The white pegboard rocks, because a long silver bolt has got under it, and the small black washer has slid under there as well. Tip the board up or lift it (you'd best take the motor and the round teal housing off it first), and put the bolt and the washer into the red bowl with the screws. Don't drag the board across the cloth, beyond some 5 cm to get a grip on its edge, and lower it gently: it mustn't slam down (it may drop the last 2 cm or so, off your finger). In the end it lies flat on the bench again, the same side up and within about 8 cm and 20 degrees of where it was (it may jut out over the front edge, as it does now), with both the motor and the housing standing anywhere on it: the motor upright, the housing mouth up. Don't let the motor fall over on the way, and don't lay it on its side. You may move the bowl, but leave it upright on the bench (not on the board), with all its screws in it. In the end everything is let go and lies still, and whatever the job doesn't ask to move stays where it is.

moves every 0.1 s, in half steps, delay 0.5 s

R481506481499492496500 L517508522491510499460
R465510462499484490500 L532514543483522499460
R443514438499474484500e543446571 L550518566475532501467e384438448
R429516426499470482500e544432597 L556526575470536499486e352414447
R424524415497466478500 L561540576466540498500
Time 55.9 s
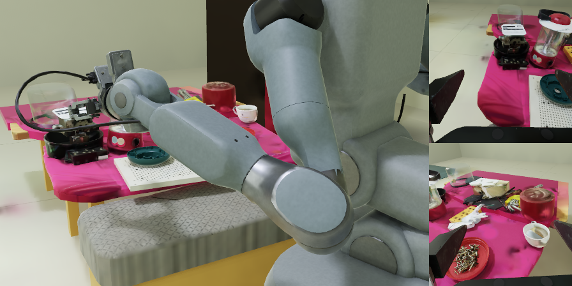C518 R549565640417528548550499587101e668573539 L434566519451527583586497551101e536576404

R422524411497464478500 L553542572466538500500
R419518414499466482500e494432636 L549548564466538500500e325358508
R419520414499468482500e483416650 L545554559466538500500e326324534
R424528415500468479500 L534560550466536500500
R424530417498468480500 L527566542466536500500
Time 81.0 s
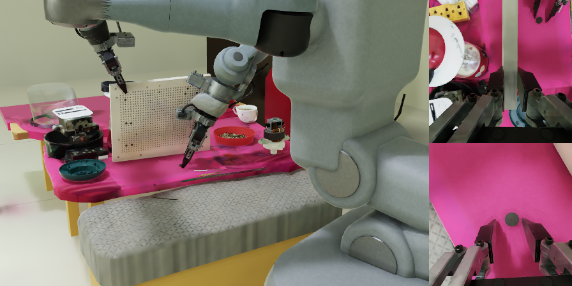C518 R478619568456590501503500600027e572511622 L442569571530590531536520409014e444504461

R501480504
R503458503
R512442505
R523438506
R516462504
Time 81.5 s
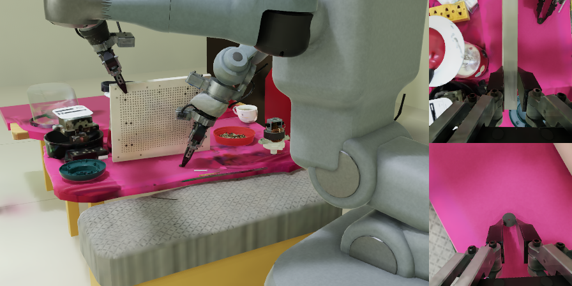C518 R478619568456590501502500600016e572510622 L442569571530590531536520409014e444504461

R503486497e502484499
R501500496
R501500496
R501500496
R501500496
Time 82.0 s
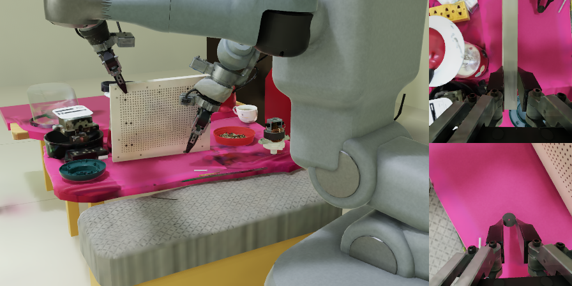C518 R481609570457590502503499600016e577505623 L442569571530590531536520409014e444504461

R501500496
hold
hold
hold
hold
R519496509
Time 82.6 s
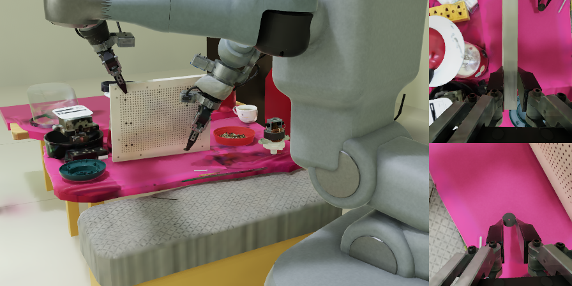C518 R481608570456590502503499600016e578503623 L442569571530590531536520409014e444504461

R541492517
R568486531501500502490
R584484535
R593484538501500502490
R592482541
R582486556499498502490
R568490571
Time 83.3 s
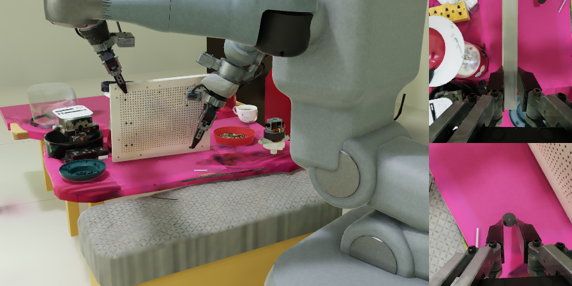C518 R487607573456590501502500600016e585502624 L442569571530590531536520409014e444504461

R548498590e599486480
R530502598501502502490e573482480
R518506614
R516510614501502502490
R512518607
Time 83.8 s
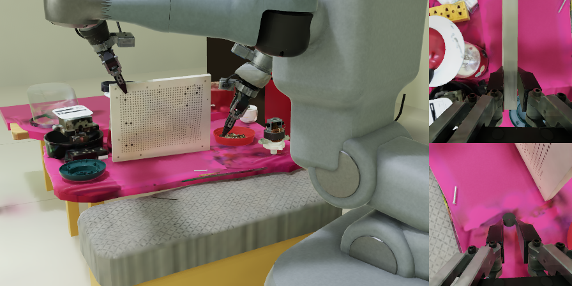C518 R508602585453588501501500600016e615500626 L442569571530590531536520409014e444504461

R512528601501504502490
R510534581e496490499
R512538565e486486502
R508530548502500499490
R507526536
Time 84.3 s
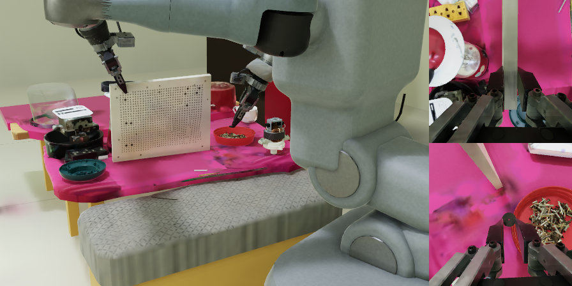C518 R514603609451587500499500600016e632499622 L442569571530590531536520409014e444504461

R505518517500502500519
R504508507500502500519
R501502504502500499515e490484501
R503502503e490484501
R503502503
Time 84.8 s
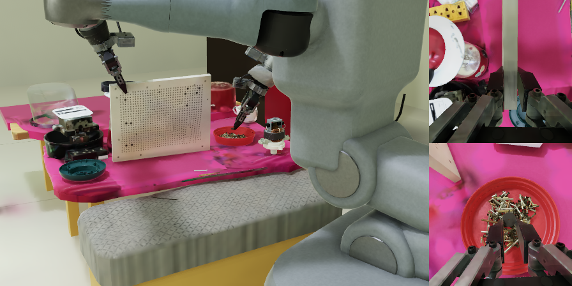C518 R515611625450587500500500600016e631498622 L442569571530590531536520409014e444504461

R503502503
hold
hold
hold
hold
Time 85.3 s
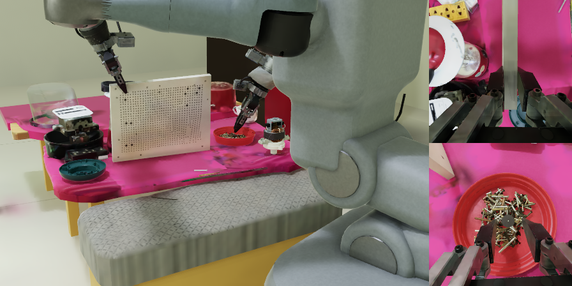C518 R516612626450587500500499600033e630497622 L442569571530590531536520409014e444504461

hold
hold
R496478489
R492454475498502501500
R488444439499502502500
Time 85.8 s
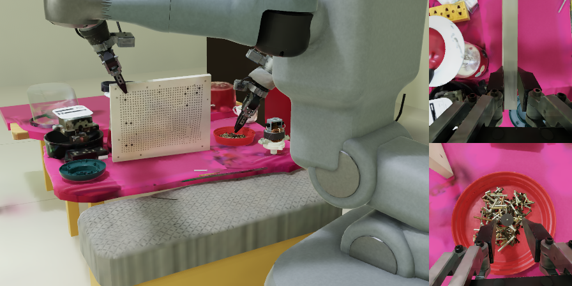C518 R516612626450587501500499600033e630497622 L442569571530590531536520409014e444504461

R486446412501502502500
R485464383499500502500e485478500
R485476375e466478506
R490492371500500500500
R485496371
R475502370498498501500
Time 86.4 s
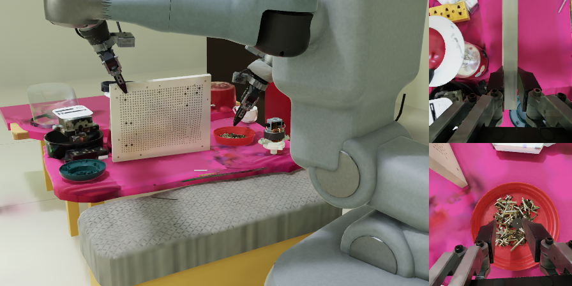C518 R515604619450587502503499600033e631495621 L442569571530590531536520409014e444504461

R466506376498500501500
R455514388
R447518397498498501500e368538505
R453524416498500501500e387550501
R461528428
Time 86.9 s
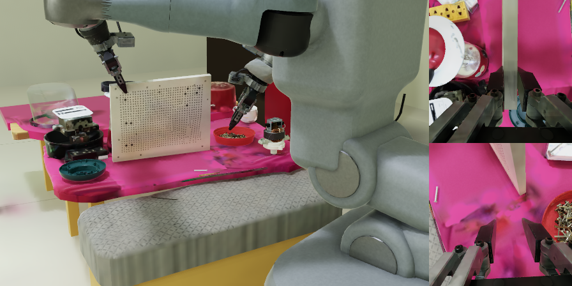C518 R510600590449586504506499600033e619491623 L442569571530590531536520409014e444504461

R475530445500502500500
R483530457
R493518477
R496506493e498516501
R496498501e505512503
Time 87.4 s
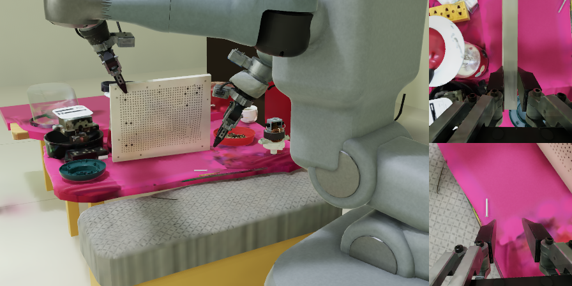C518 R498605564449586504508500600033e588497624 L442569571530590531536520409014e444504461

hold
hold
hold
hold
R491512499498500501493
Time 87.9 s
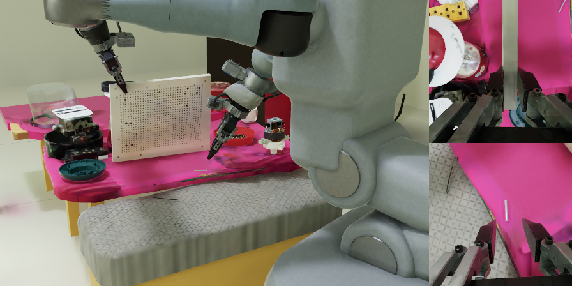C518 R496609558449586505508499600033e577502623 L442569571530590531536520409014e444504461

R480526498498500501493
R477534499500500500495
R479536500
R486532502
R490526503e494526500
R496518501e498522501
R498512499
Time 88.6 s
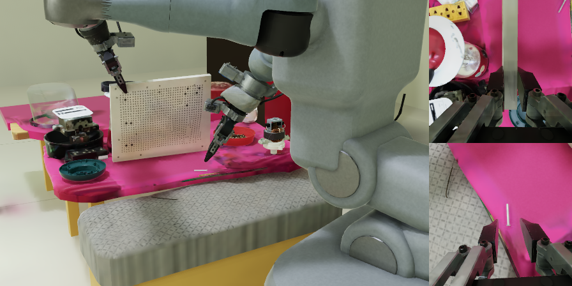C518 R494612558449586504508500600027e576505623 L442569571530590531536520409014e444504461

R498508501
R498506501
R500504500500502500473
R502504499500500500473
R502502499500500500485
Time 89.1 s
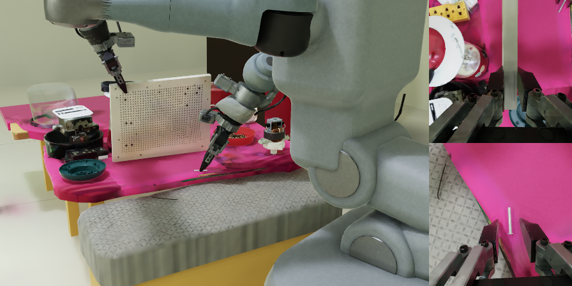C518 R491618558449586504508500600027e573510622 L442569571530590531536520409014e444504461

hold
hold
hold
R505482503
R506460505
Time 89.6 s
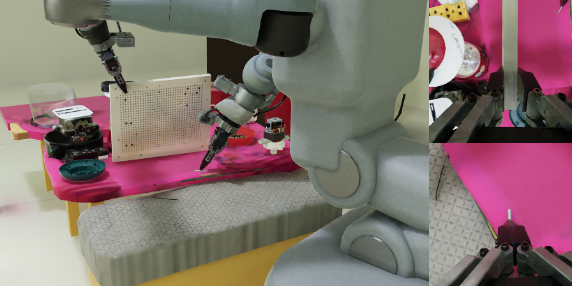C518 R490619558448585505509500600000e573511622 L442569571530590531536520409014e444504461

R505440511
R510436518
R508460512e539486511
R498484501e516504505
R499496496
R498496499
R498496499
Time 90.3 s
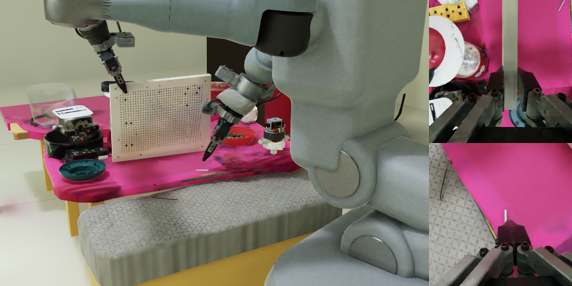C518 R493612560449586505509500600000e576506623 L442569571530590531536520409014e444504461

R496496499
hold
hold
hold
R499506498499500498526
R499512496499500498526
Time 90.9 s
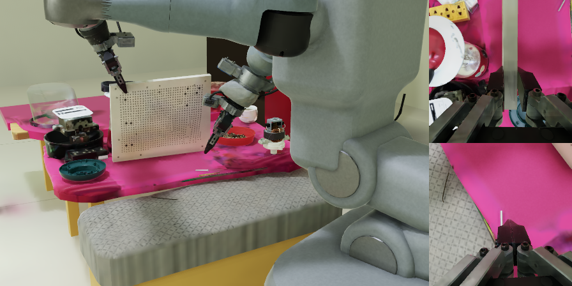C518 R493608561449586505509500600000e580505624 L442569571530590531536520409014e444504461

R498514494499502496520
R500514494499502496505
R498514494
R499510498501502498500
R499512498
R497514497
R498516499499500498500
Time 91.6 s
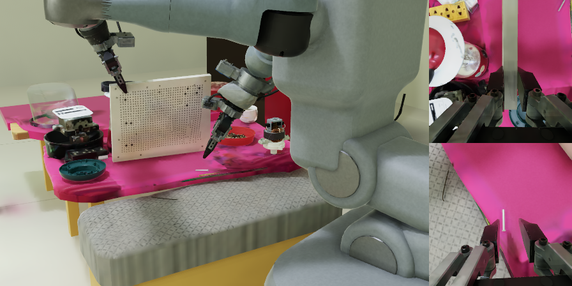C518 R493610560451587504509500600025e578506624 L442569571530590531536520409014e444504461

R500518500499502496500
R499518498
R499514496501502496500
R498514501
R496514499e498518501
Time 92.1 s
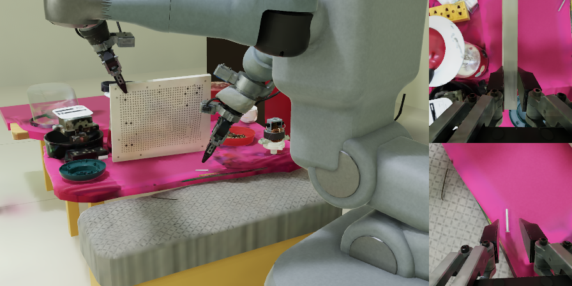C518 R492613559451587505510500600025e576508623 L442569571530590531536520409014e444504461

R496516501e502520501
R498512501
R499506502
R500506500
R500508500
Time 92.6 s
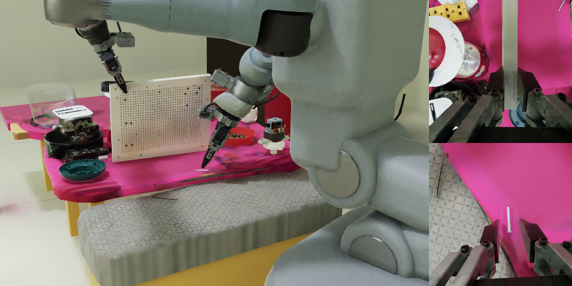C518 R492616559454588506511499599025e573510622 L442569571530590531536520409014e444504461

R500508500
R502508499
R502508499
R502508499
R500508500
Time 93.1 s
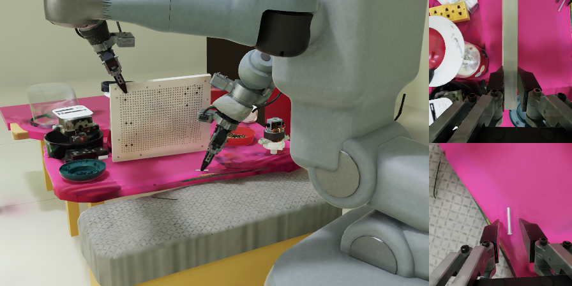C518 R492618559454588506511499599025e573512622 L442569571530590531536520409014e444504461

R500508500
R502510499
R504512501
R500500500500500500500
R500500500
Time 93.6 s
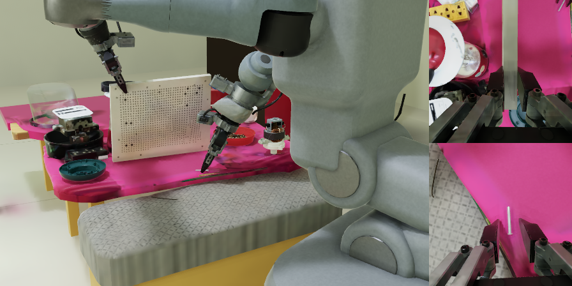C518 R492619559454588506511499599025e573513622 L442569571530590531536520409014e444504461

hold
hold
hold
R500504500
R500504500500500500475
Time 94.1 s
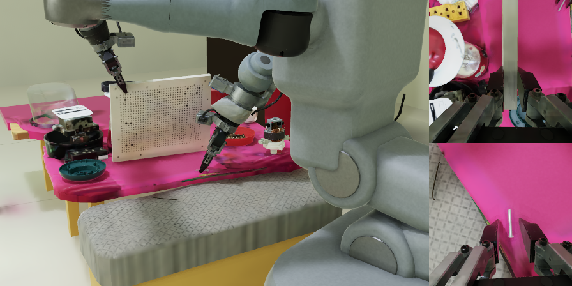C518 R491619558453588506511500599025e572513622 L442569571530590531536520409014e444504461

R501504502500500500475
R502502501500500500485
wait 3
R502480501
R503458503
R505440511
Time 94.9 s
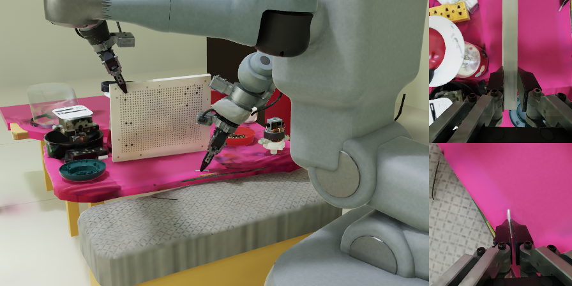C518 R491620559453588506511499599004e573512622 L442569571530590531536520409014e444504461

R512438519
R509462514e535488510
R499484502e514504504
R499496496
R499496498
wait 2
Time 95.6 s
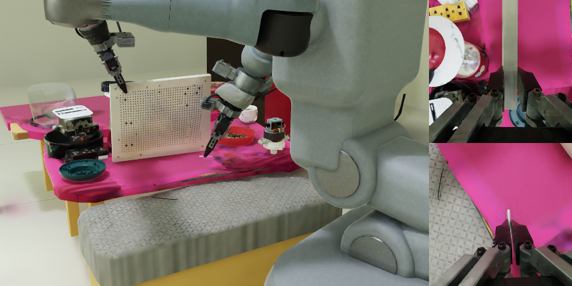C518 R493610562453588506511499599004e578507624 L442569571530590531536520409014e444504461

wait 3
R514494517
R528488535500498500497
R547482557500496500497
R559478570501496502497
R561480582501496502497e646492505
R559482584e644496493
R546488595500498500497
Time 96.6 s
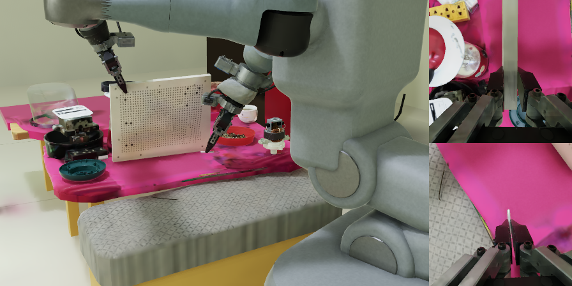C518 R495608564453588505511500599004e585507625 L442569571530590531536520409014e444504461

R534492598500496500497
R523502610500498500497
R514508613501498502497
R511520610e532488488
R511528603500500500497e513484494
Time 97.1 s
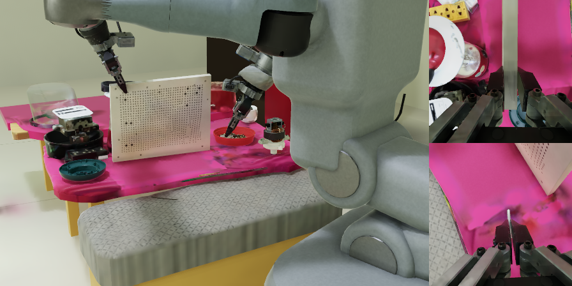C518 R510602585451587503505500600004e618503626 L442569571530590531536520409014e444504461

R509534585
R509538570500500500497
R508534546
R507530536e484488503
R503518516500498500531e480480504
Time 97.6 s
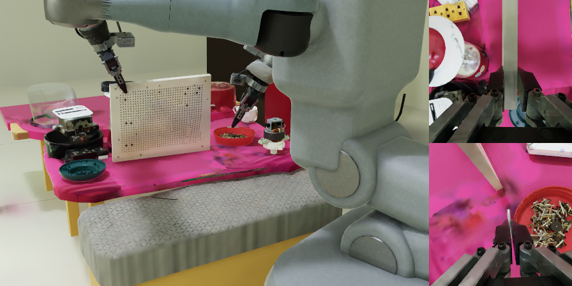C518 R513604608450587501501500600004e633503622 L442569571530590531536520409014e444504461

R504508507501498498531
R503502503501500498524
R501500502500500500507
hold
hold
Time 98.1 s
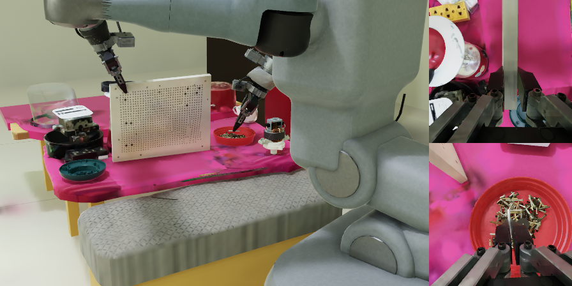C518 R514611621450586500500500600007e632501622 L442569571530590531536520409014e444504461

hold
hold
hold
R507478502501496502500 L503502491505500503490
R514456504499490504500 L507502483509500503490
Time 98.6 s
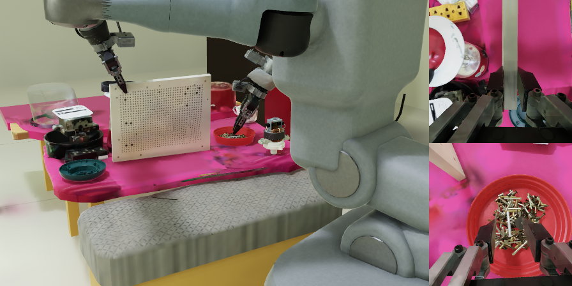C518 R515612621450587500500500600033e632500622 L442569571530590531536520409014e444504459

R525440505499486509500 L510504472514500504490
R533438505499486509500 L516506470516502505490
R527454500497490505500 L515506474512502505490e510496445
R532458496498490507500 L519508473514502504490e513498440
R547456496499486509500 L519510465517502507490
R541466496498490507500e557518466 L515510466512500507490
R542470493498490507540e555530462 L520514471514502506490
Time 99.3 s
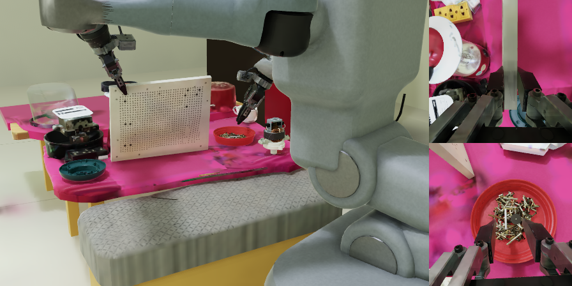C518 R519603622447585495491500600033e640500618 L443569567527588538536528411014e445505452

R555470489498486507540 L522518468519502507490
R546478492496490507540 L518518469514502504490
R543480485497488509536 L519518473514502504490
R556482479499486509524 L520522469519502507490
R543484483498490507512 L516520470514500504490
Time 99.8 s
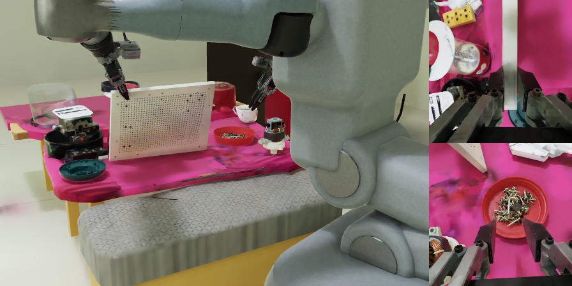C518 R529593622443581488481501598039e656505609 L445571561522584550533542415014e449507435

R537486472499488509500 L519520473514500504490
R546490459499486509500 L521524473519502507490
R537496464498490507500e530516455 L518524471513502502490
R531498459499488509500e526500461 L521526473516502504490
R538504447498486507500 L520532469524500509490
